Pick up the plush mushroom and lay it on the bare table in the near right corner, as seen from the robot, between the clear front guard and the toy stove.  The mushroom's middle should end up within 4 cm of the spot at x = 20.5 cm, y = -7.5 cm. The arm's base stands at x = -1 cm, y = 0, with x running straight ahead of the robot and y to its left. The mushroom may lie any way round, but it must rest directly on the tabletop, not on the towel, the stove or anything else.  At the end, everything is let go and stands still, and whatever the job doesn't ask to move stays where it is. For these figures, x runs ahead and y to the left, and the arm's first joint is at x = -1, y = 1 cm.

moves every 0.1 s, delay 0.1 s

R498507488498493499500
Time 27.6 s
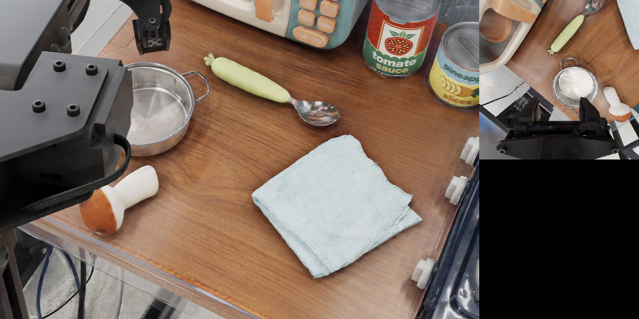C557 R481618363493598520521521404056

R493513478497486498500
R491515470496486498500
R491512470498488498500
R492510471499489498500
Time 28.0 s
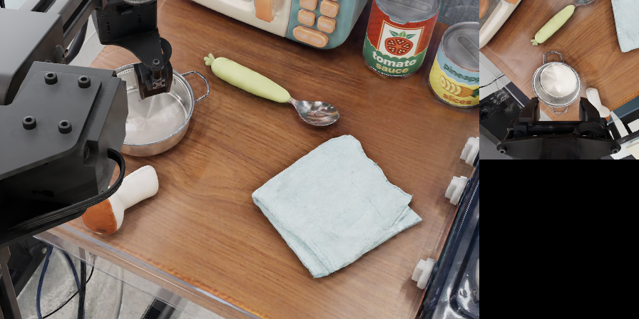C557 R480624354492599511537513408056

R492511473499489498500
R493511477500489497500
R493510481500491498500
R493506488500493499500
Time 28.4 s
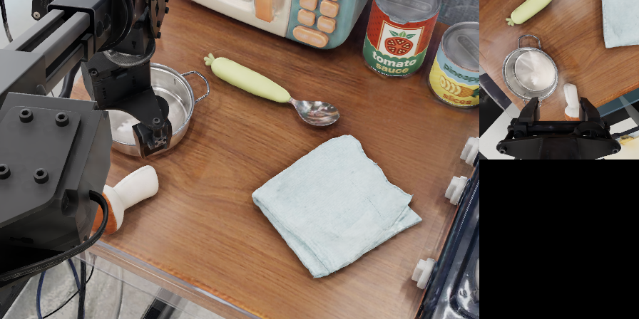C557 R478630343494600505550508414056

R495506492500492498500
R495507494500491498500
R495507495500492498500
R496506496500493498500
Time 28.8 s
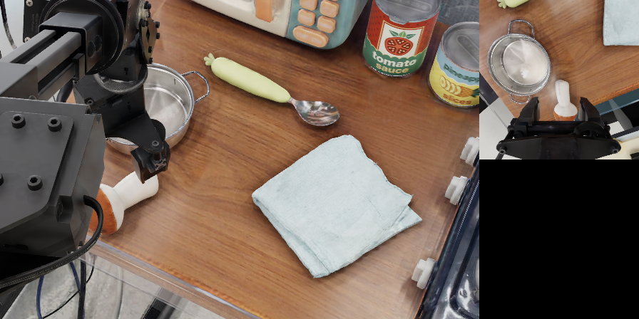C557 R477633339496600503559504419056

R496504498501495499500
R496505499500493499500
R496507498499491498500
R496508499499491497500
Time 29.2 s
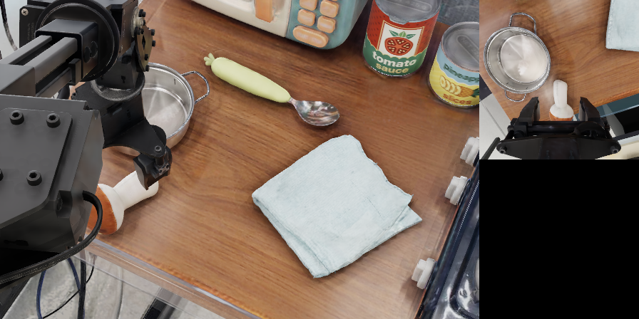C557 R477635338498600501566502425056

R496507500500491498500
R496504500500495499500
R496501500
R496501500
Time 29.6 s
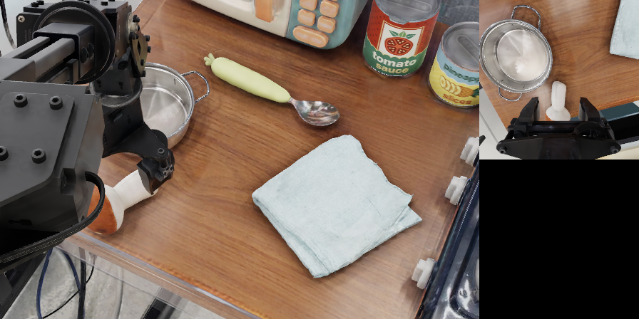C557 R477637338501600500573499431056

R496500500
R496500500
R497500500
R497501500
hold
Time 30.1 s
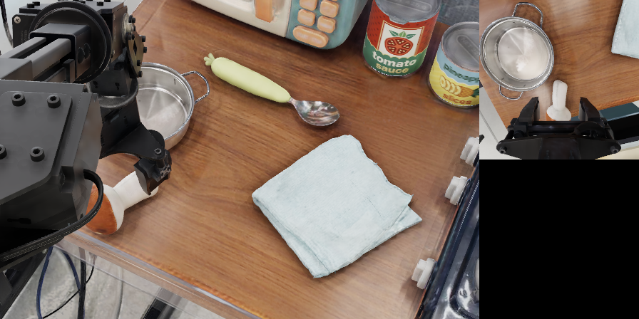C557 R476637338501600499573499432056

hold
hold
hold
R500507499501501500491
R500514498500501500491
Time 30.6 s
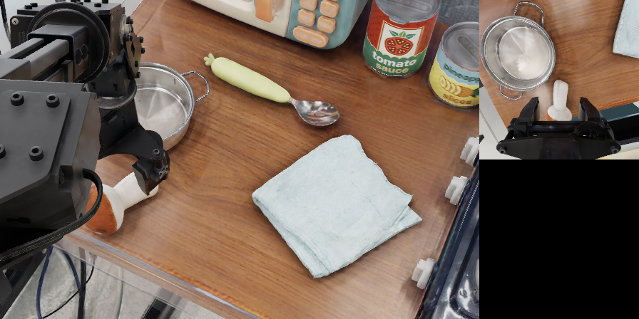C557 R476637338501600501573500432054

R500519497499501500495
R500521497
R500517498
R500513498
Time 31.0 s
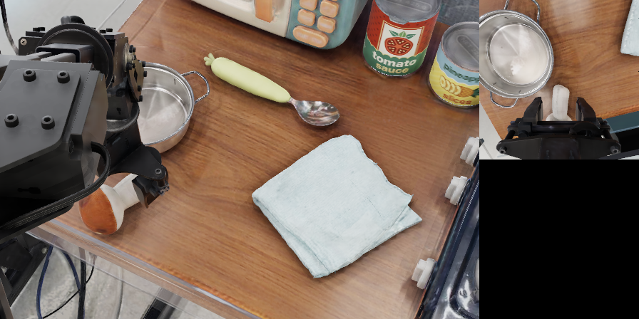C557 R476644337501600501573500432048

R500510499
R500508498
R500505499499500500467
R500502499499500500467
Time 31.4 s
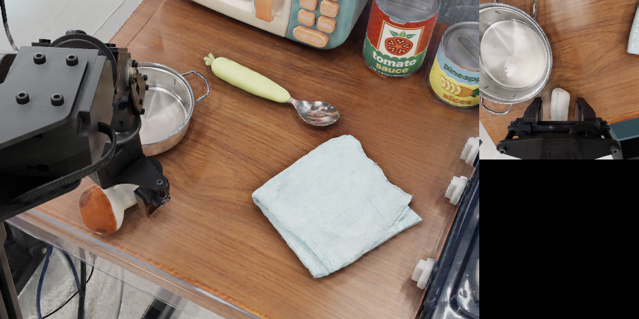C557 R476647337501600501573500432048

R500501500499500501481
hold
hold
hold
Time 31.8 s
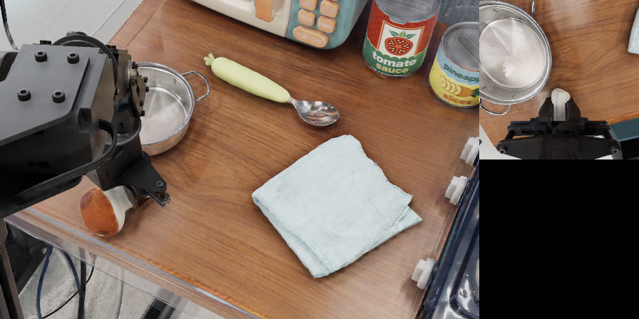C557 R476648337501600500573499432019

R501493502500500500506
R502486504
R502474503
R502464502
R501472505
R500487504
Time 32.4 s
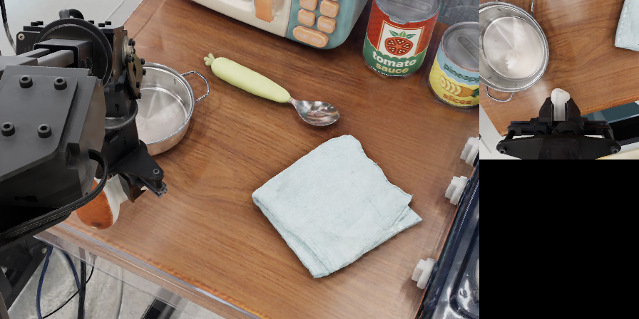C557 R476640336501600497573497432019

R501495502
R501496502
R500497501
R500497501
R500497501
R501498501
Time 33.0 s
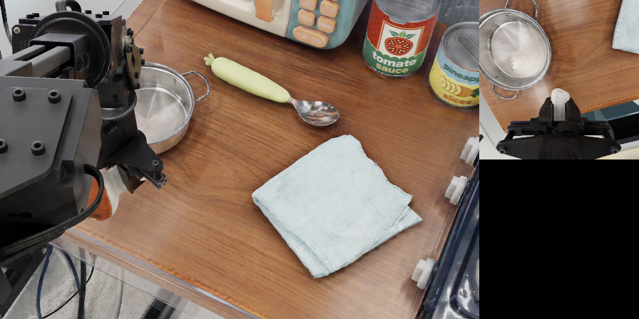C557 R476639336501600498573498432018

hold
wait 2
R510497494500508500500
R521495488500515500500
R529495483500517500500
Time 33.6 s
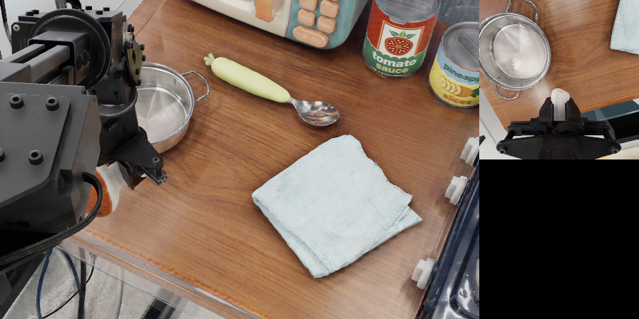C557 R477637337501600500570500429018

R533496480500516500500
R529498480499514500500
R529498480499514500500
R530499477499514500500
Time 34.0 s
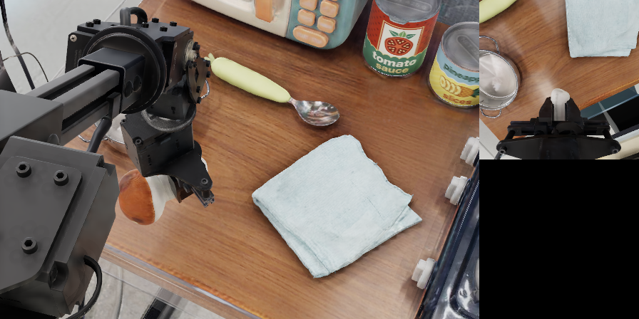C557 R489634331501600502554501416018

R528500478499513500500
R529502479499513500500
R531504477499514501500
R528504478499513501500
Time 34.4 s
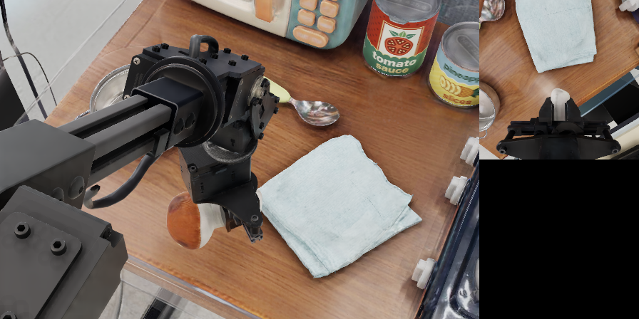C557 R501634323501600501538500408018

R527507479499513500500
R529510478500514500500
R526510479500513500500
R522514481499514501500
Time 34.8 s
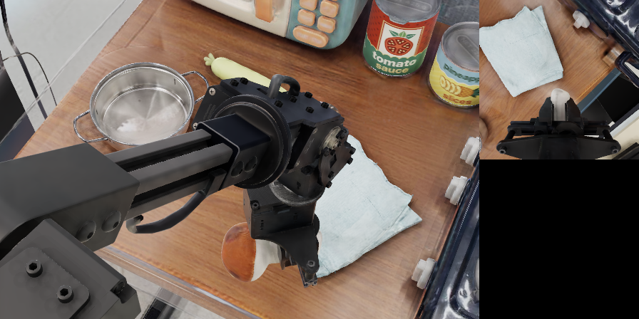C557 R513635316502600501521501402018

R517518484499514501500
R514518485498512501500
R507512490498507501500
R504512493499509501500
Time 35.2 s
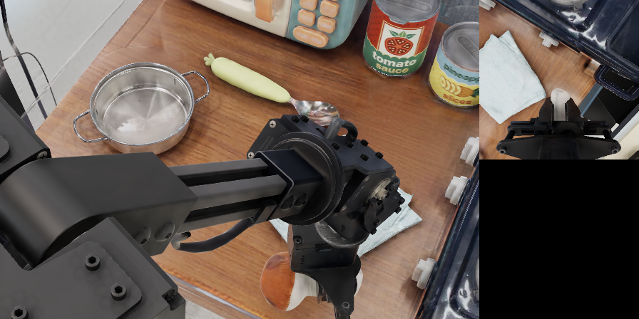C557 R520639310502600500507500400018

R504513494500512501500
R502514493499511502500
R501512494499507501500
R499511495499509501500
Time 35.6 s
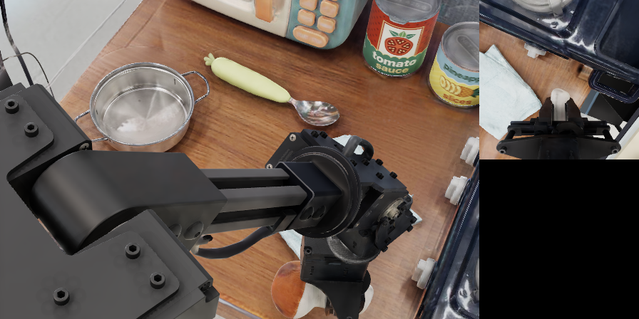C557 R522642309502600500495500400018

R499511496499512501500
R499511496499512501500
R499512496499508501500
R498511496
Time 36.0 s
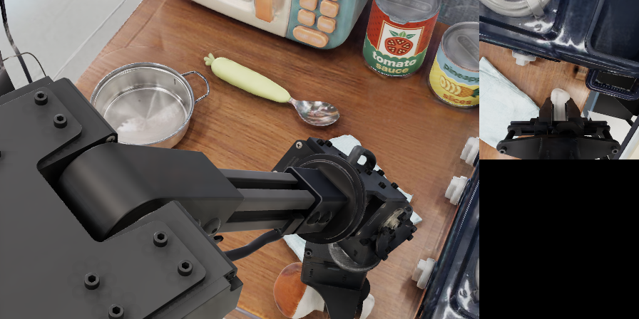C557 R523645309502600500481500402018

R498508496
R498505496
R498504497
R498504497
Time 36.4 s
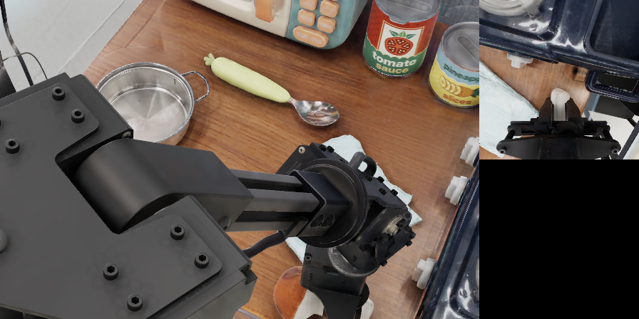C557 R523646308502600500480500402018

R498504497
R498504497
R499503498
R499502499
hold
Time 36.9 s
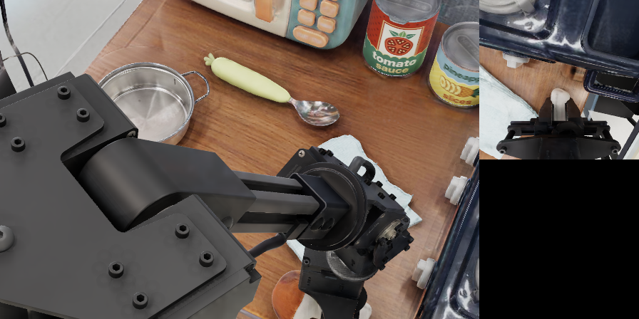C557 R522647308501600499479499402018

hold
hold
R500501500500500500518
R500500500500500500518
R500500499500500501511
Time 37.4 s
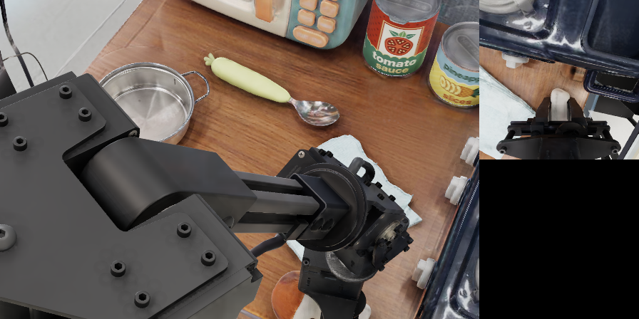C557 R522647308501600499479500402030

hold
hold
hold
hold
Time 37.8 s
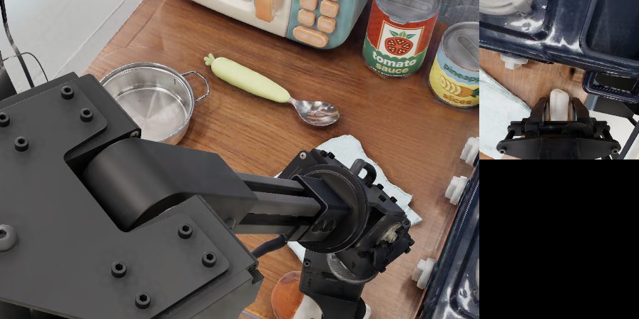C557 R522647307501600499478500402035

R501490502
R502480504
R501464505500500499521
R501449507502499498521
R503442512503499497511
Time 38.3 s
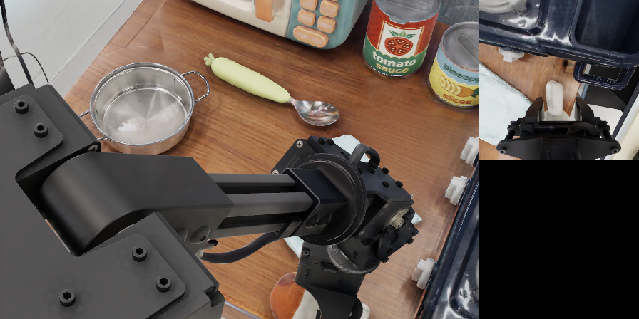C557 R521640306496600496477495403050

R504441515502500497500
R502463512502499497500
R502486506502498497500
R500496502
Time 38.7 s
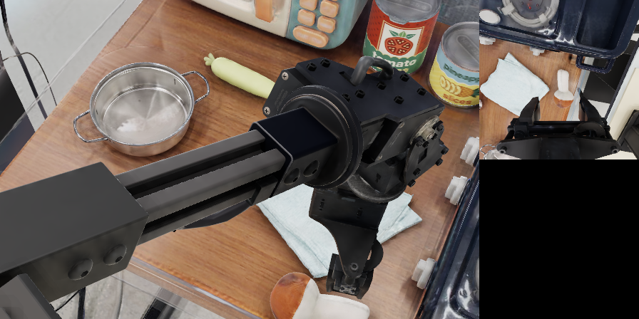C557 R522623310498600498476498403055

R500496502
R501496501
R501496501
R501497501
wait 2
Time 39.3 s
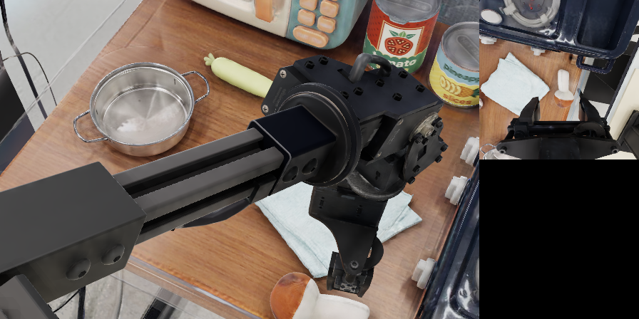C557 R522623310499600498477498403055

hold
hold
hold
hold
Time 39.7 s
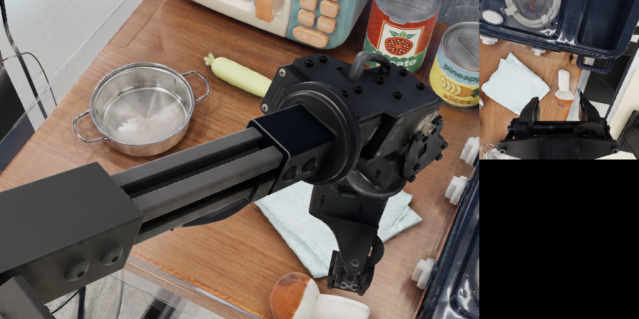C557 R522623310499600498477498403055

hold
hold
hold
hold
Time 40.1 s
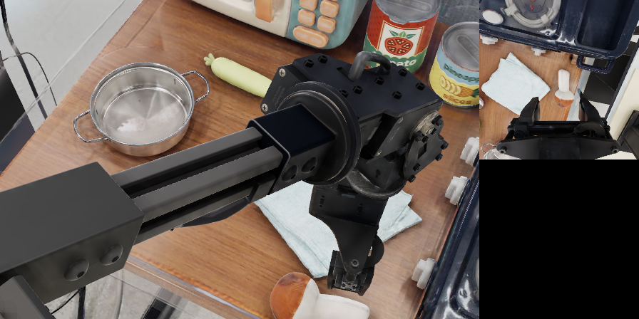C557 R522623310499600498477498403055

hold
hold
hold
hold
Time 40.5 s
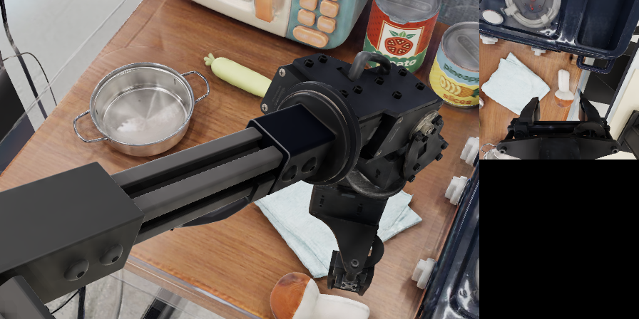C557 R522623310499600498477498403055

done
